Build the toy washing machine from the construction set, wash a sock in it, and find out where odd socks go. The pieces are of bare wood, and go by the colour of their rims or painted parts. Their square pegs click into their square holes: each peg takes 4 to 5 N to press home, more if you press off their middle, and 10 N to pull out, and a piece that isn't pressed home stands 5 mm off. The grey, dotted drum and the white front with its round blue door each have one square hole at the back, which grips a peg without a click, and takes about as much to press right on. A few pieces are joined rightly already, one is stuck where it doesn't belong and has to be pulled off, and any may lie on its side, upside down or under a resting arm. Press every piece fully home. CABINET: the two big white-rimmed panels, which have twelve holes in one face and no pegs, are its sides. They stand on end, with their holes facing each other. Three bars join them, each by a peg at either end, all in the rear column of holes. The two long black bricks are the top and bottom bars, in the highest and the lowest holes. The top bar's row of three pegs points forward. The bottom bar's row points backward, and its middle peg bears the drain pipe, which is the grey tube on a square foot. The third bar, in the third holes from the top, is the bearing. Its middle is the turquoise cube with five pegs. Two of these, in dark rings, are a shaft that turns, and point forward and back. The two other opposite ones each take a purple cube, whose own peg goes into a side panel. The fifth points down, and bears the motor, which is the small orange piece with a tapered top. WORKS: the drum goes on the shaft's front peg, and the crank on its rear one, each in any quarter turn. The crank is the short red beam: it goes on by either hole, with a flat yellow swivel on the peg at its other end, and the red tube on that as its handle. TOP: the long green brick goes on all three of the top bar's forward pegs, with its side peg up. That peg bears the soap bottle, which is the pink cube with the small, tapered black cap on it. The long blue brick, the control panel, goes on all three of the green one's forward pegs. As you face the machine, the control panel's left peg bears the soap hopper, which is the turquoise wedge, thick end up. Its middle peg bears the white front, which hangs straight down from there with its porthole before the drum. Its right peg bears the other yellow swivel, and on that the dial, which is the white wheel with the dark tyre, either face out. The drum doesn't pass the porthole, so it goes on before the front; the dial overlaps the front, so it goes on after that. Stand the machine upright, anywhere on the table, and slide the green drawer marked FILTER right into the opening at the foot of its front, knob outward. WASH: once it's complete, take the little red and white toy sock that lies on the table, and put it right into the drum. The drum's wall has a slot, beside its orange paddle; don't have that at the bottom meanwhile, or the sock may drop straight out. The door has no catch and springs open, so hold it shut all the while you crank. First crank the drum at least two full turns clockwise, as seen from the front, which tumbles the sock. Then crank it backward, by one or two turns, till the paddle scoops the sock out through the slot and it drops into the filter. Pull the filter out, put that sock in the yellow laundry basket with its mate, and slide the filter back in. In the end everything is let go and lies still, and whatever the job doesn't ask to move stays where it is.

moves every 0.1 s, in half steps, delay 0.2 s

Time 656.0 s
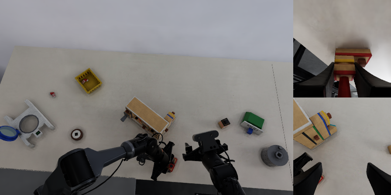C568 R548708288485581557597502524081 L524736266543587476548500587031

hold
R507494527510500496507 L487470507504502501490
R512488553521498493507 L477440511508506503490
R492464589540488492500 L440436522524522507490
R470446613551478492500 L408444528535536513490
R430436612557466495500 L378456538545546518490
R442454576540474495500 L406474530534534515490
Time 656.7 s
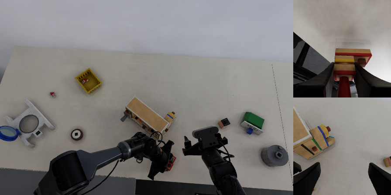C568 R547704297484572568596496527087 L520729268540589480555494583031

R466478536518486499500 L445486518518520507490
R490496513 L477492508506506503490
R499506504 L487494501
R500506503 L492494500
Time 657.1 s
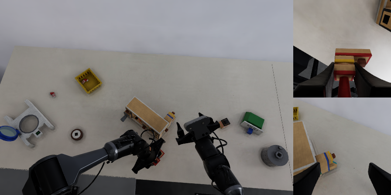C568 R539697308476557579592488537087 L507725272532594489569485571031

R500506503 L492494500
R500506503 L493494501
R500506503 L493494501
R500506503 L493494501
R500506503 L493494501
R500506503 L493494501
R500506503 L493494501
R500506503 L494496500
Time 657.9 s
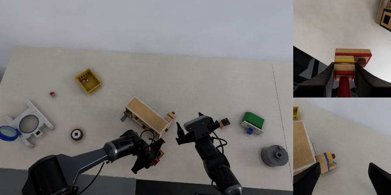C568 R539697308476557579592487538087 L507725272532594489569485570031

R501504501 L497498500
R500504500
hold
hold
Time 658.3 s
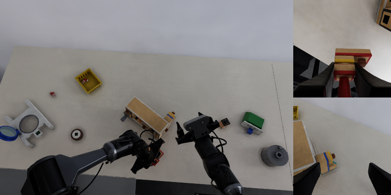C568 R539697309476557578592487538087 L506725272532594489570485570031

R491482517511496500500 L517494503496494493490
R481464532521492502500 L538490508492488486490
R451452545532478505500 L504476533507502485490
R427448546535466508500 L462466556526518486490
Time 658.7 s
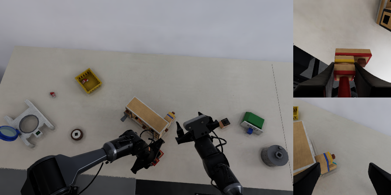C568 R539697310475556579592486538087 L507724272533594488569485571031

R394476522524448513500 L415456577547536491490
R370504498512436516500 L388450583559544495490
R386548469491440514500 L377452577566550502490
R412578452476450510500 L373456570566552508490
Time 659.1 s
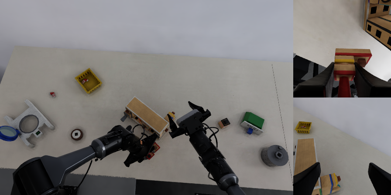C568 R526691316457541581583483553087 L499718280538593496574472561031

R446590447469466505500 L372462557566552514490
R467596446466476502500 L371466550565550518490
R485566462476486501500 L372472538563548525490
R493536476486492500500 L375476532563548531490
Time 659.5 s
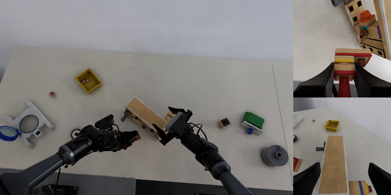C568 R512701311436545562567494574087 L477711289536592517588461526031

R499514487494498500500 L384480521562546535490
R503510492 L388484514559544538490
R503510492 L407488510550538538490
R503510492 L424490507542532535490
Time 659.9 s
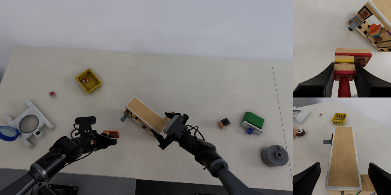C568 R511707307433549556564499577087 L455708292528588538596474490031

R503508492 L457490508528520520490
R504508493 L484492510517510509490
R503508494 L501492510508506500490
R504508493 L507492510506502497490
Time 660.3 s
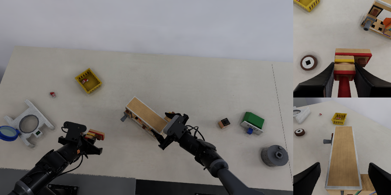C568 R511707307433549556564499577087 L443708292519584551596495471031

R503508492 L508494509
R503508494 L508494509
R502508493 L508494509
R503508494 L508494506
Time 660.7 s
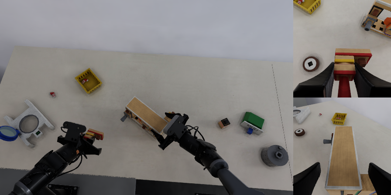C568 R511707307433549556564499577087 L442707292519583552595497470031

R504508493 L508494506
R504508493 L508494506
R502508493 L507494507
R502508493 L507494507
R504508493 L508494506
R504508493 L508496506
R504508493 L510496507
R503508494 L508494506
R503508494 L510494507
R503508492 L510494507
R504508493 L508494506
R503508494 L508494506
R503508494 L507494507
R502508493 L507494507
R503508494 L508494506
R504508493 L510494507
R504508493 L510494507
R489516503 L508494506
R477524511497498500500 L508494506
R474524514 L510494507
R477516517 L508496506
R480510517 L507496507
R484506512 L507494507
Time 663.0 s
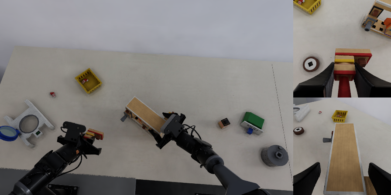C568 R508711309433551555564500577087 L442707292519583552595497470031

R486506511 L510494507
R487506510 L510494507
R487506510 L510494507
R490504510 L510494507
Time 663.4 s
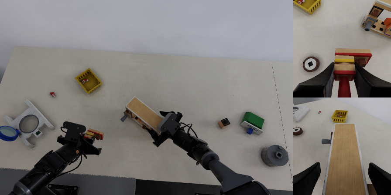C568 R505712311433551555564500577087 L442707292519583552595497470031

R489504508 L510494507
R490504507 L508494509
R493502504 L507494507
R497498503 L510494507
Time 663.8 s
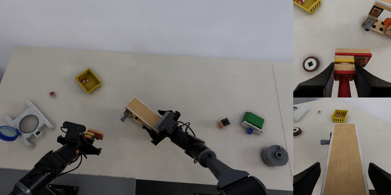C568 R504714312434551555564500577087 L442707292519583552595497470031

R499498501501500501460 L510494507
R499498501501500501460 L510494507
R499498501501500501460 L508494509
R499498499501500501460 L508494506
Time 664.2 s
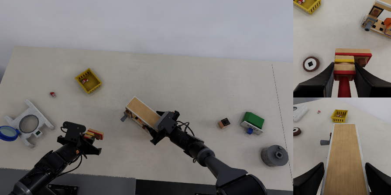C568 R503714313434551555564500577068 L442707292519583552595497470031

R499498499501500501460 L510494507
R499498499501500501460 L510494507
L508494509
L507494507
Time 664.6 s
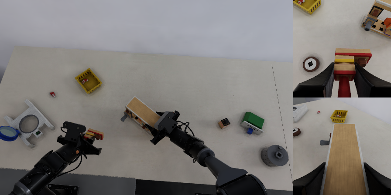C568 R503714313434550555564500577063 L442707292519583552595497470031

L510494507
L510494507
L510494507
L510494507
L510494507
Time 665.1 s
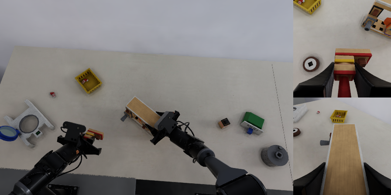C568 R503714313434550556564500577063 L442707292519583552595497470031

L510494507
L507494507
L507494507
L508494509
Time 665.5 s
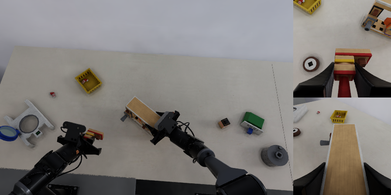C568 R503714313434550556564500577063 L442707292519583552595497470031

L510494507
L510494507
L510494507
L510494507
L510494507
L508496506
L506496506
L506496506
L507496504
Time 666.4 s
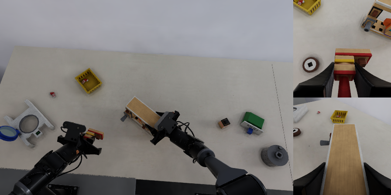C568 R503714313433550556564500577063 L442707292520583552595496470031

L507496504
L507496504
L506496506
L506496506
L506496506
R503504497 L533502499494494494490
R504508496497500500490 L560508492487488490490
R504508496 L579518498489496486490
R504508496 L583528505495506486490
R504508496 L566524508500512489490
R503508497 L573522512504516485490
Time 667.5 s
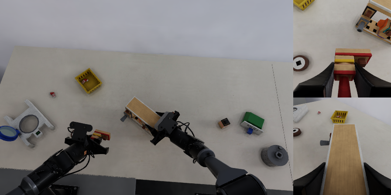C568 R503714313433550555564500577063 L450709292522584549596491473031

R503508497 L579528512506518483490
R503508497 L588536513507522482490
R503508497 L568528507506518486490
R503508497 L568530507510518485490
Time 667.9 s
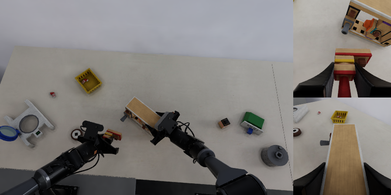C568 R503714313433550555564500577063 L461713294532582548592485465031

R503506497 L571532507503522483490
R503506497 L557526501499518487490
R501506496 L534514498497512491490
R501506496 L516506499499504496490
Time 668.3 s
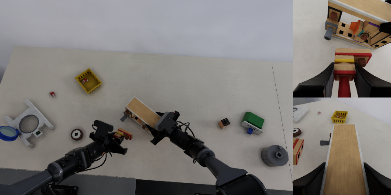C568 R503714313433549555564500577063 L472718295543577547587479455031

R503506497 L508504500
R503506497 L507504499
R503506497 L507504499
R503506497 L507504499
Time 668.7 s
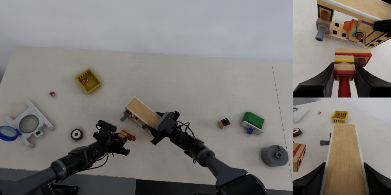C568 R503714313433549555564500577063 L474719295546576546585478452031

R503506497 L506504500
R503506497 L506504500
R503506497 L506504500
R503506497 L507504499
R503506497 L507504499
R503506497 L506502500
R503506497 L506502500
R501506499 L506502500
R501506499 L506502500
R501506499 L504502501
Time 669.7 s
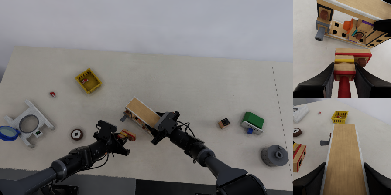C568 R503714313433549555564500577063 L474719295546576545585478452031

R501506499 L504502501
R501506499 L506502500
R501506499 L506502500
R501506499 L504502501
R501504499 L504502501
R501504499 L506502500
R501504499 L506500500
R501504499 L504500501
R503504500 L504502501
R503504500 L527508488499510493490
R503504500 L550516474499520484490
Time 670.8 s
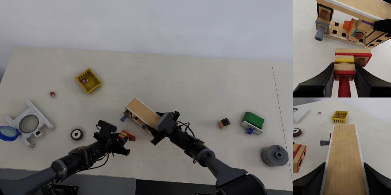C568 R503714313433549555564500577063 L474719295546576545585477452031

R501504499 L566526467503526477490
R501504499 L570534463509528472490
R501504499 L550530488524518476490
R503504500 L531524512537510481490
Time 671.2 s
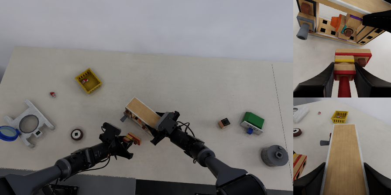C568 R503714313433549555564500577063 L481722291556572540577470444031

R503504500 L495516544554498495490
R504504499 L469512560562488507490
R503504500 L469504572555486514490
R501504499 L479496576544484513490
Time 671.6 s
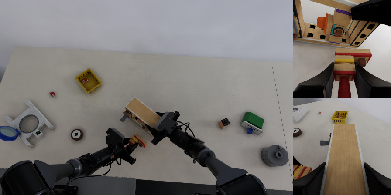C568 R503714313433549555564500577063 L485728292564559549572476435031

R501504499 L492494552525490509490
R501504499 L500494531514496503490
R503504500 L500496514506498500490
R503504500 L503496509
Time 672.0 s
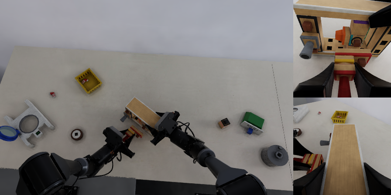C568 R503714313433549555564500577063 L482728301557552564576495436031

R503504500 L503496506
R501504499 L503496506
R501504499 L503496506
R501504499 L503496506
R503504500 L503498506
R503504500 L503498506
R503504500 L503496506
R501504499 L503496506
R501504499 L503496506
R501504499 L503496506
R503504500 L503496506
R503504500 L503496506
R503504500 L503498506
R501504499 L501498504
R501504499
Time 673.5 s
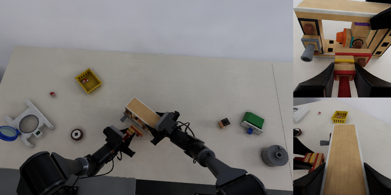C568 R503714313433549555564500577063 L482728302557551564577495436031

R501504499
R503504500
R503504500
R503504500
R501504499
R501504499
L503502503497500494490
L507502504494500491490
R501504499 L508502506494500491490
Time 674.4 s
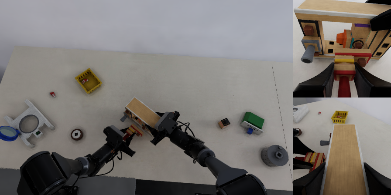C568 R503714313433549555564500577063 L482728303557550565577496436031

L513502504494500494490
R501504499 L510502504
L507502502
L503504497
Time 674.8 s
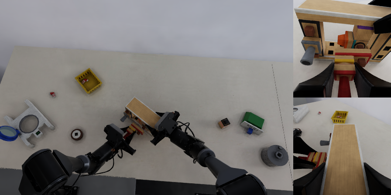C568 R503714313433549555564500577063 L483728305558549565577492437031

R503502500 L501506496
R503502500 L501506496
L501506496
L500508494
L500508494
L500506494
L500506494
L500506494
L500506494
L500506494
L500506494
L500506494
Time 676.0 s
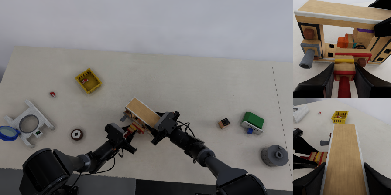C568 R503714313433549555564500577063 L483728305558549565577492437031

L499504496
L500504497
L500504497
L501504496
L501504496
L501504496
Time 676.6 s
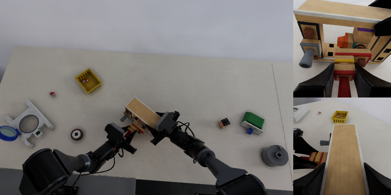C568 R503714313433549555564500577063 L483728305558549565577492437031

L501504496
L501504496
L501504496
L500504497
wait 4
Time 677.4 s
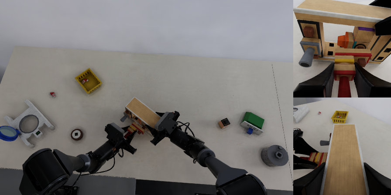C568 R503714313433549555563500577063 L483728305558550564577491437031

L500500497
L500498494499502499490
L501498496
L501498499
hold
L501498501
L501498504
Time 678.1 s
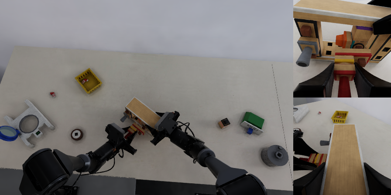C568 R503714313433549555563500577063 L484728304559550563576490436031

L503496506
L503498506
L501498504
L503498506
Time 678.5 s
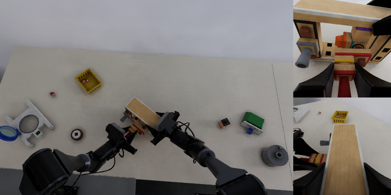C568 R503714313433549555563500577063 L484728305559550563576490436031

L504498507
L504498507
L504498507
L503498506
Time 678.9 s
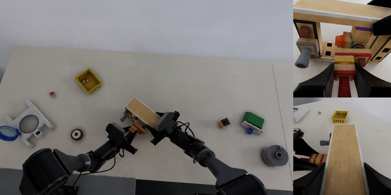C568 R503714313433549555564500577063 L484728305559550563576490436031

L503498506
L503496506
L503496506
L503496506
L503496506
L503496506
L496496496
L489496486503500500490
L486496483
L480498480
